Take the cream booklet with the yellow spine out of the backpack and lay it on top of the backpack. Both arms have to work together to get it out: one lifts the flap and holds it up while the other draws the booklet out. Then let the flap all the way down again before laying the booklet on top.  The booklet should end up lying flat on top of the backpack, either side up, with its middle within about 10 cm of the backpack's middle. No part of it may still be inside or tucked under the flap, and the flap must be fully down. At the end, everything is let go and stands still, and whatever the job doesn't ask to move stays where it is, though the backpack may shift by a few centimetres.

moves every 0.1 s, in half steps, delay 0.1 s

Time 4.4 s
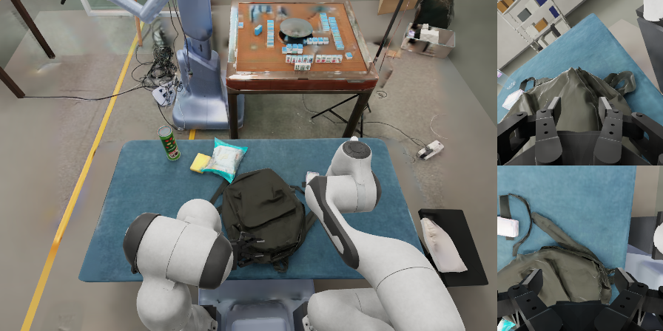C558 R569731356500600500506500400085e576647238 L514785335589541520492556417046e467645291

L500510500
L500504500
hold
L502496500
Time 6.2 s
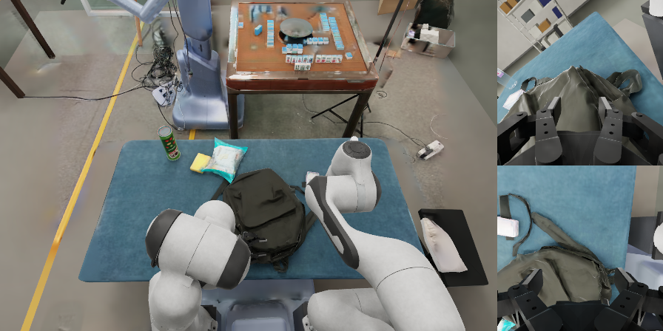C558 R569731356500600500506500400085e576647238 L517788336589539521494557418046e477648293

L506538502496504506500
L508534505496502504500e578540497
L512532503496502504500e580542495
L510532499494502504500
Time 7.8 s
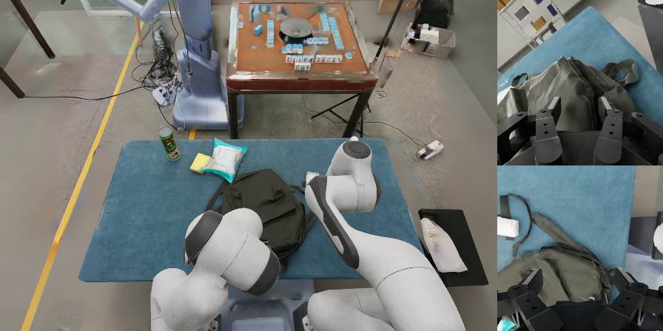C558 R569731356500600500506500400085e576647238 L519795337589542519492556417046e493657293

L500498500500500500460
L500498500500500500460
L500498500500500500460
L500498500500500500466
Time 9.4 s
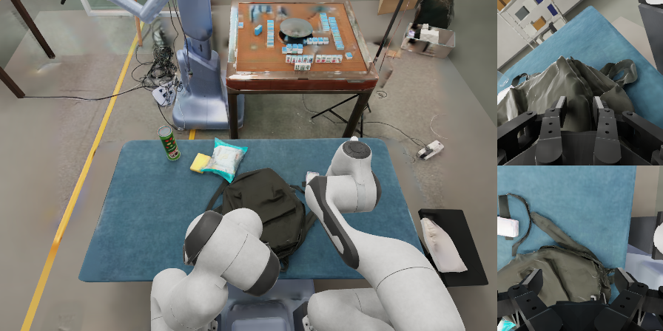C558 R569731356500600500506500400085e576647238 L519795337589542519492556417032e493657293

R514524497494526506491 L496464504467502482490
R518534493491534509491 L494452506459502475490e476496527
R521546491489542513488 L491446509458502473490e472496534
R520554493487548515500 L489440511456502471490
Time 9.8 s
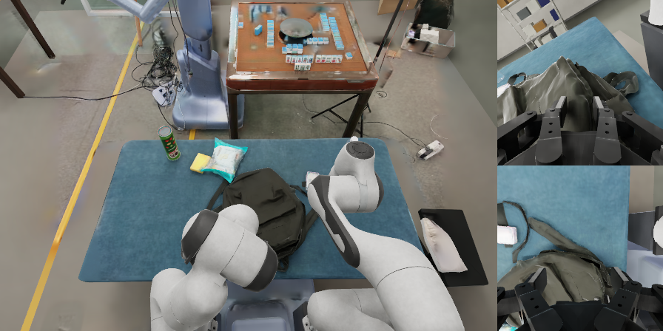C558 R571733355499600499495499400076e575647238 L518791338592538513495543410032e491656295

R522558495487552515492 L487440515458504471490
R522560495487554515500 L487438517458502471490
R520562497485556515493 L485436521458502471490
R520562497485556517500 L482436525458502471490
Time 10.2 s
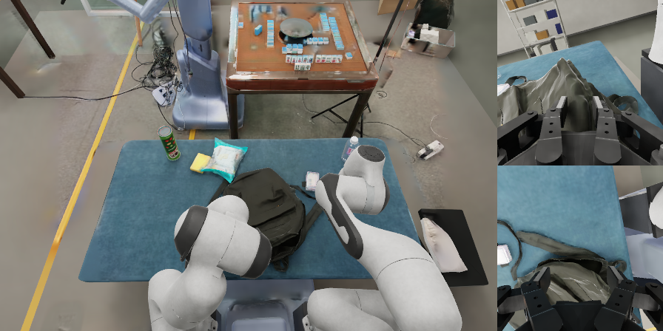C558 R575738354493600495475494403068e574646241 L517784339595529506499525403031e488656299

R516562499485556517493 L480436531458502471490
R514562499487556517500 L478438535458502471490
R510562501487556515493 L473442538458502471490e474518554
R508564501485556515500 L469446540456504471490e478524559
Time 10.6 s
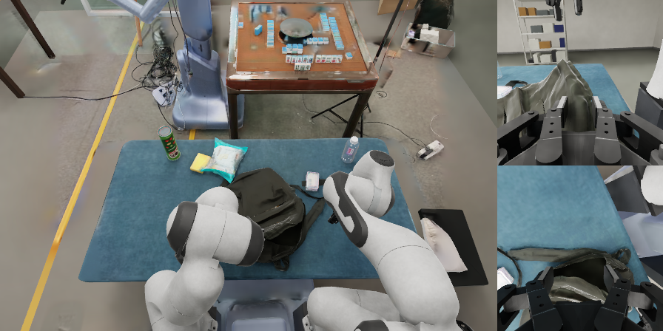C558 R578747353483598492448485416060e573644246 L514774345599516502502501400029e483656304

R502564500485556515493 L467452544456504471490
R498564502485558515500 L467456546456504471490
R490566505485558515491 L467462548456504473490
R481568509485556515495 L469468548456506473490
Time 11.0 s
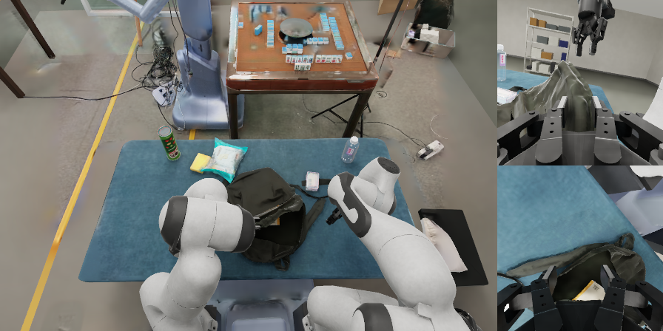C558 R579754354474596493429476434053e573642252 L510765353600502503503480402028e478658310

R471570510485556515491 L467474550454506473490
R465570514485556515500 L465480552454506473490
R459572515485556515491 L462478558454506473490
R451574517485556513500 L462476564454504473490e472544562
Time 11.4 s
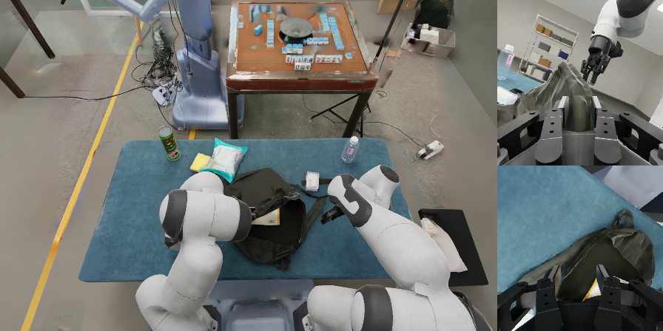C558 R576762355465594496416467457043e574640259 L505759362600491504500458409028e476662317

R447572517485552513492 L464466568457502477490e465526544
R445568515485546511500 L465456570463500480490
R451558511485538509500 L470454562471498484490
R457550511488532507494 L477452553477496486490
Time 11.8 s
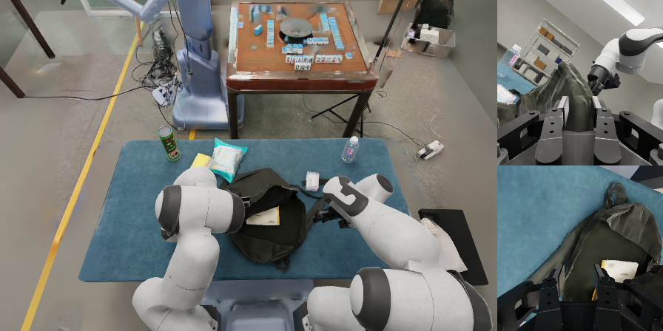C558 R569771358458591500411459481035e575639267 L500754372598484505495441420028e472664322

R463542510490528505494 L481452543481496487490
R467538508492526505495 L486452537485496489490
R472534506492522503500 L488452533489496489490
R476530502492518503500 L488456529491496491490
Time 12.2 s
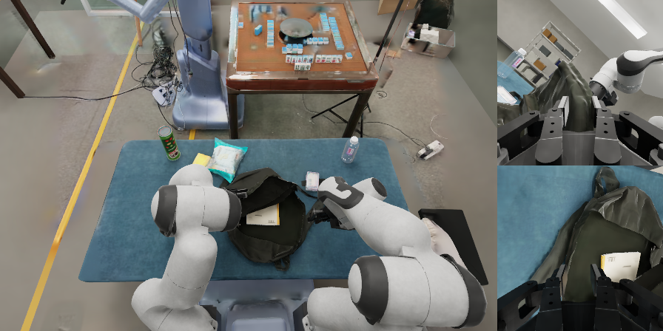C558 R565775359455589503411456495029e575639273 L498750378598481508493433426027e470664322

R480526501494514502500 L490462525495496492490
R480526503494514502495 L493470518497496492490
R478526503494514502495 L495476512498496494490
R478528503494516502500 L495480510500496494490
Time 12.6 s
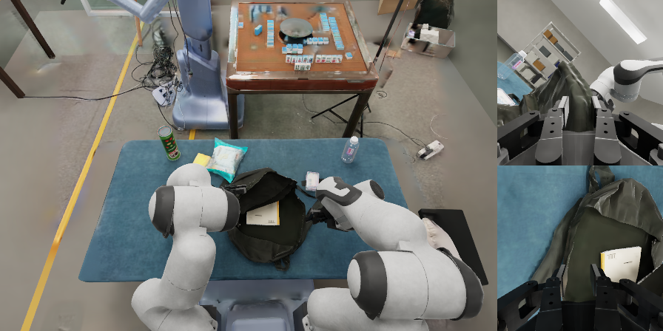C558 R564777360454589504411454500029e575639275 L497747380598481508492430429027e469663321

R476530502494516502500 L495480508500496494490
R478530501494514502500 L495480508500496494490
R482526499494510502500 L495480508500496494490
R488520497494506500500 L496482506500496494490
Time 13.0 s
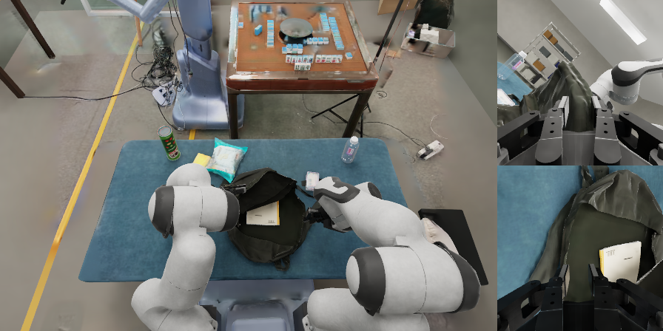C558 R561779361453588506412453507024e575639278 L497746381598480509492430429027e469662321

R490516497496504500500 L498486504502496494490
R490514499 L498492500
R490512499 L500496498
R492512499 L500500496
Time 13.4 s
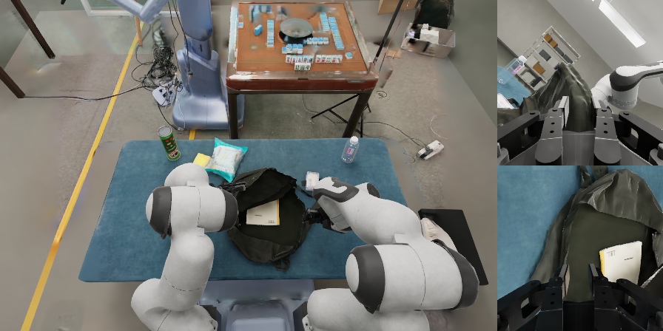C558 R561780361453588506412452508024e575639279 L496744382597479510492430429027e468662321

R494510500 L502500494
R498506500 L502500494
L502500494
L502500494
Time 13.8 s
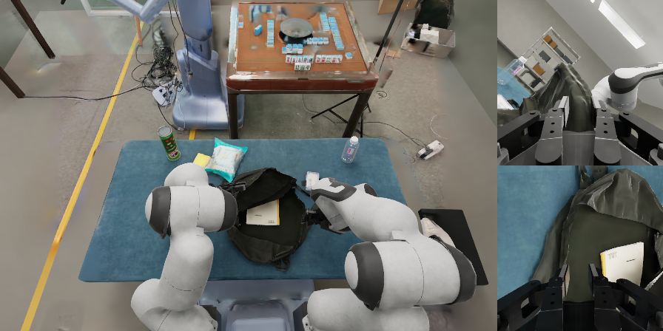C558 R560782360453588505412453509024e575640280 L496744382597478510492430429027e468662321

R500496504 L500500496
R500496504
R500496504
R500496502
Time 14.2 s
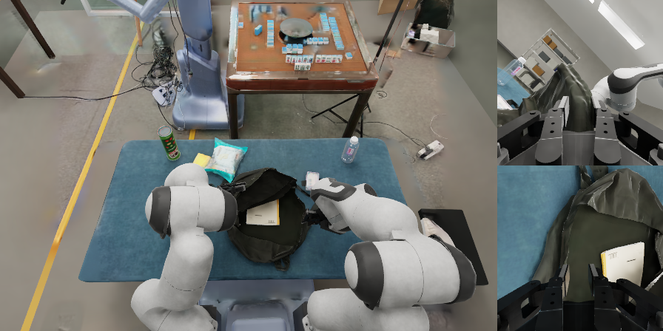C558 R560782360453588505412453510024e575640281 L496744382597477511492431428027e468662321

hold
hold
hold
R482506507
R461516516500498504500
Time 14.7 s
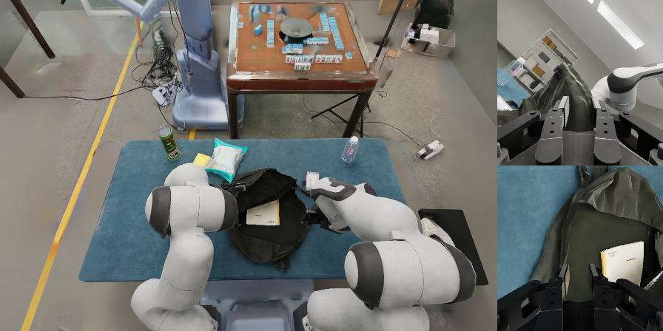C558 R560782361453588505412453510024e575640281 L496744381597477511492431428027e468662321

R438528524500494504500
R424540531500490504500
R434544530500490504500
R434550530500490504500
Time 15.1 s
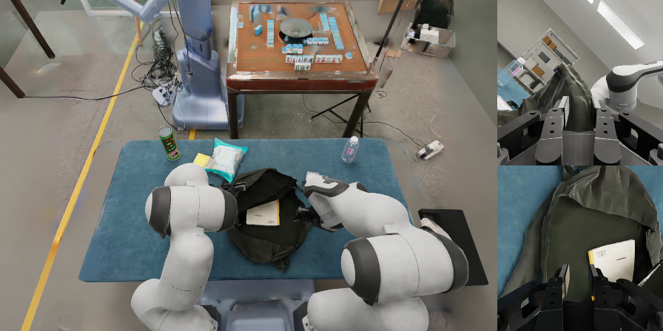C558 R551783363450587506414450509024e573640285 L496744381597477511492431428027e468662321

R442550530500490504500
R448546529502490502500
R462536524502492502500
R471534520502494500500
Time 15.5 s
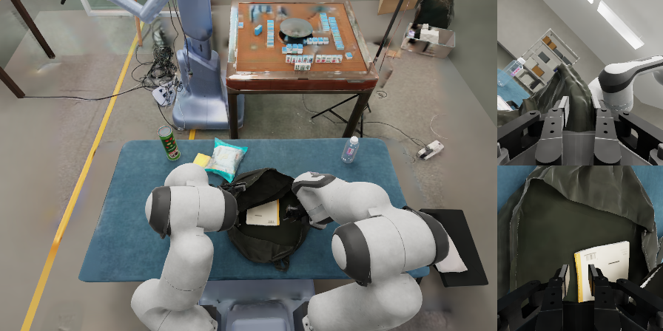C558 R541788367448585503415448507024e571643295 L496744381597477511492431428027e468662321

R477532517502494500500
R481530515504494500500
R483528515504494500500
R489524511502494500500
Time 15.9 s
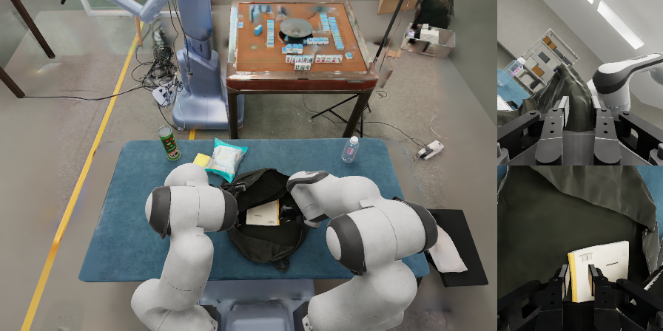C558 R537792369447585503415447506024e569644301 L496744381597477511492431428027e468662321

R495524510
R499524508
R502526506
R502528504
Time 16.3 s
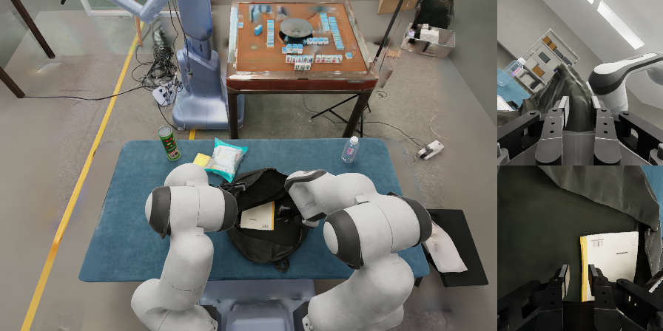C558 R535794369447585502416447506024e568646304 L496744382597477511492431428027e468662321

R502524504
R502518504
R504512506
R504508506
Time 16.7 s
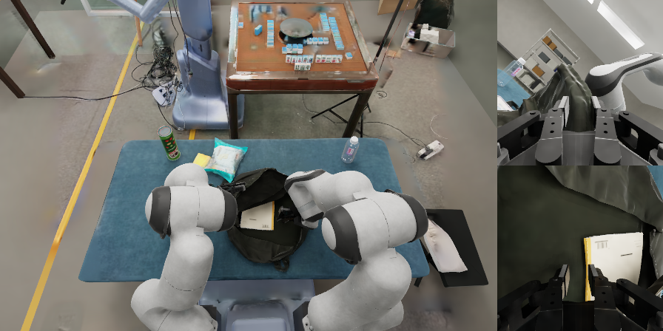C558 R535797369447585502415447506024e568647307 L496744382597477511492431428027e468662321

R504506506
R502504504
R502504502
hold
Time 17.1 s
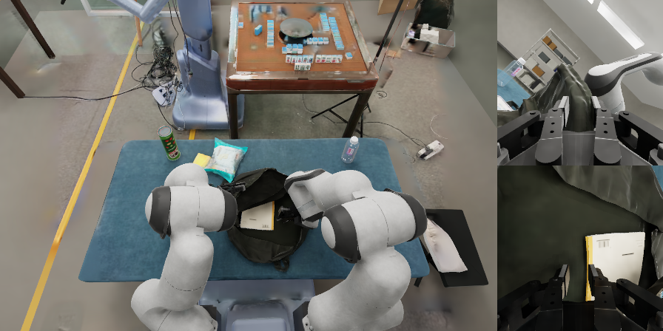C558 R536797370447585502415447504024e568647307 L496744382597477511492431428027e468662321

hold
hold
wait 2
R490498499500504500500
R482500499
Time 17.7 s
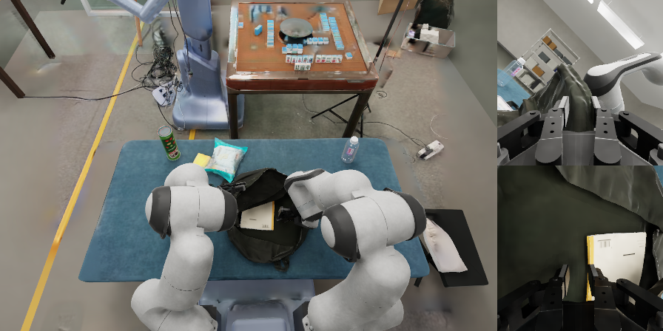C558 R536798370447585502415447504024e568648308 L496744382597477511492431428027e468662321

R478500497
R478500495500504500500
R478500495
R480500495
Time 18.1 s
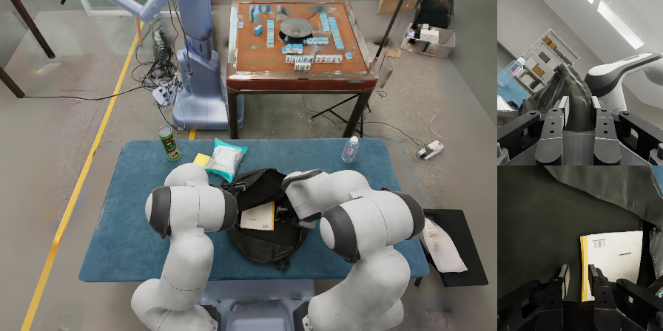C558 R533798370447585504416447506024e567648308 L496744382597477511492431428027e468662321

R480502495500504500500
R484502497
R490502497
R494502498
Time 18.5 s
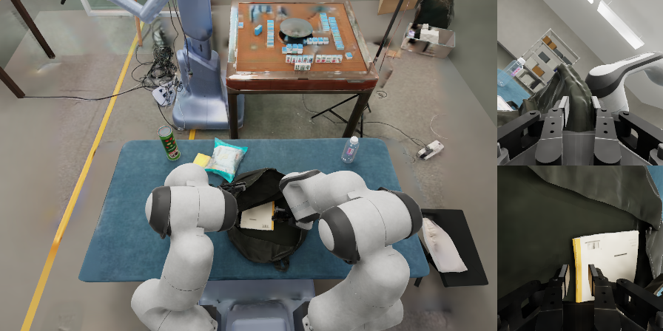C558 R530798370447584505416446507024e566648308 L496744382597477511492431428027e468662321

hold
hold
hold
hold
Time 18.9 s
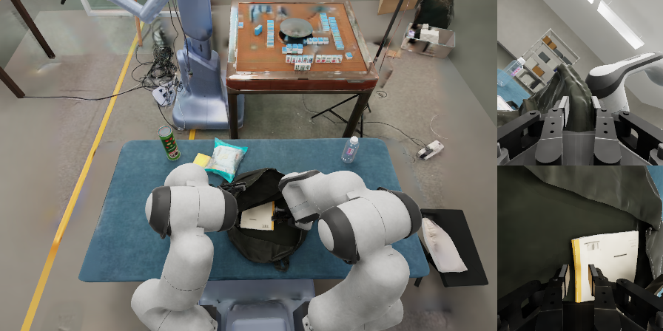C558 R530798369447585505416447508024e566648308 L496744382597477511492431428027e468662321

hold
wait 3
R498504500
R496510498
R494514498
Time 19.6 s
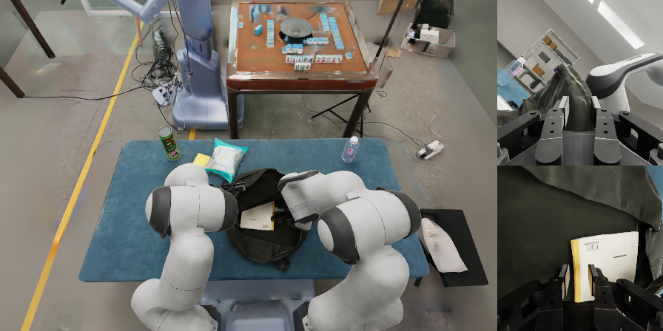C558 R529798369447585505416447508024e566648308 L496744381597477511492431428027e468662321

R492516499
R490516501
R490516501
R490514503
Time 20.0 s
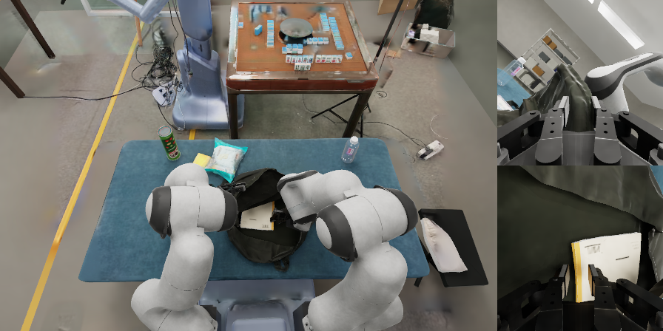C558 R529800369447585505416447508024e565649310 L496744381597477511492431428027e468662321

R490512501
R494508502
R494504502
R494504502
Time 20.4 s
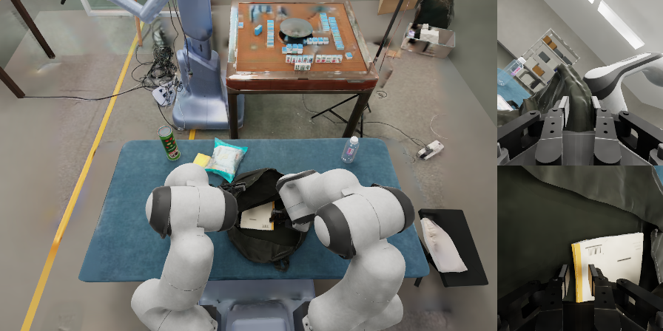C558 R528801369447585505416447508024e564650311 L496744381597477511492431428027e468662321

R494504502
R494504502
R494504502
R494504502
R496504502
R496504502
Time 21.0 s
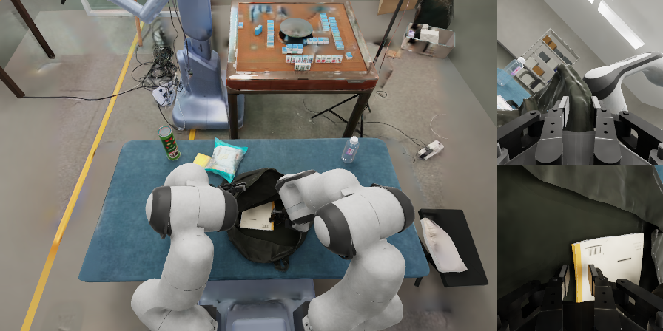C558 R528801369447585505416447508024e564650311 L496744381597478510492431428027e468662321

R496504502
R496504502
R496504502
R496504502
R494502502
R490500501
R486500501
R482500501
R472502498498506500500
R464502496498512500500
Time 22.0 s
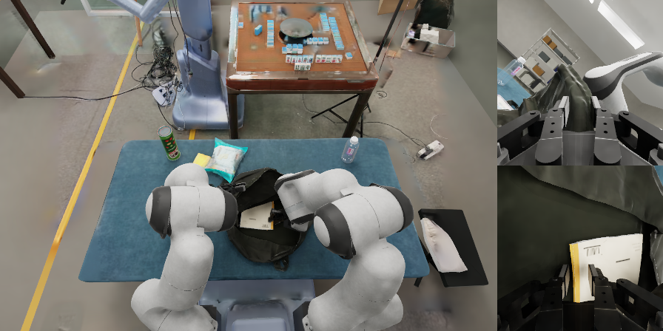C558 R526801370447585506416447507024e564650311 L496744381597478510492431428027e468662321

R458502493498516500500
R454502491498516500500
R468502492498512500500
R472502492498510500500
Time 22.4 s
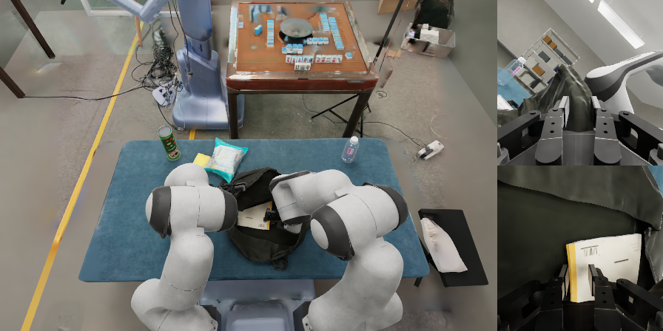C558 R521801369448585510416447514024e562650311 L496744381597478510492431428026e468662321

R476502494498510502500
R478502495500510502500
R480502495500508500500
R482502495
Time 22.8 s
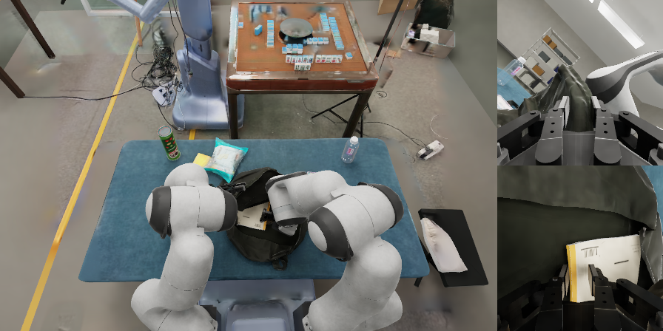C558 R518802369449585513417447519024e560650311 L496744381597478510492431428026e468662321

R478502493
R476502492
R474502492
R478502493
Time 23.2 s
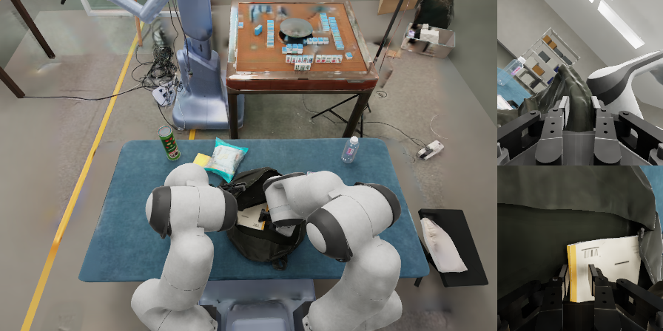C558 R516802369450585514417448520024e559651311 L496744381597478510492431428026e468662321

R484502493
R488502495
R490500495
R490500495
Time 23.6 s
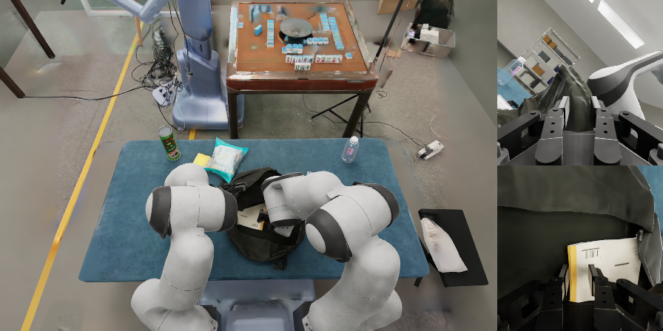C558 R515802369450585514417448520024e559651311 L496744381597478510492431428026e468662321

R490500495
R490500495
R490500495
R490500495
R490500495
R492500495
R496500496
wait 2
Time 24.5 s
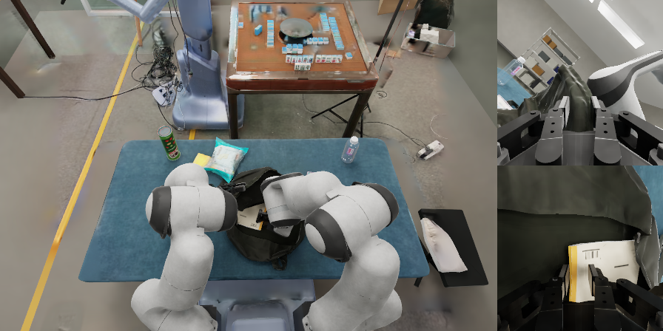C558 R514802368449585514417447520024e558651311 L496744381597478510492431428026e468662321

R500502498
R500504498
R502506498498500500494
R502508498498500500494
R502506498498500500476
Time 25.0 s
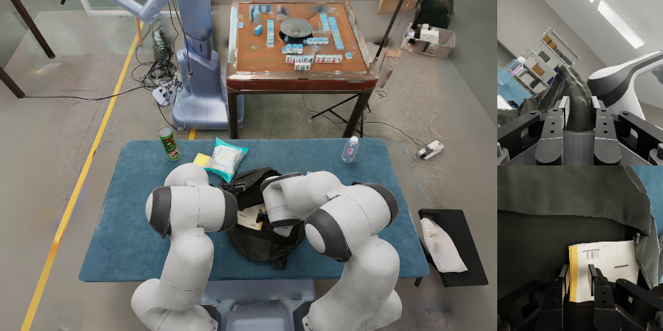C558 R513802368449585513418447520021e558651312 L496744381597478510492431428026e468662321

R504504502500500500481
R504504502500500500482
R508504503500500498483
R508504503500500498483
